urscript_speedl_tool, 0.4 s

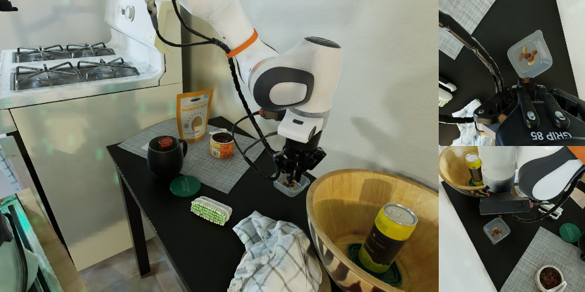R 216 425 528, 6 100 8, 99 -7 15, 20. Camera 502, 2 54 84, 100 -5 0

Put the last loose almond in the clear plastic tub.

speedl(in_tool([0.090, 0.016, -0.014, -0.08, -0.35, -0.53]), a=5)
rq_move(254)
